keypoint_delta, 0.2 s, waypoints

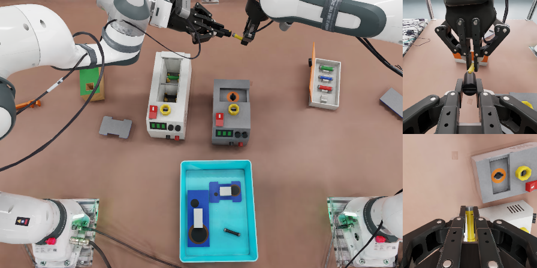R 128 763 575, -18 98 -7, -25 -12 -96, 12. L 44 729 583, 89 45 -1, -1 0 -100, 20. Camera 1054, -1 95 32, 100 1 0

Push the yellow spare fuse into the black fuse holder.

R499498500496499488502502510 L500500500500500519500500481
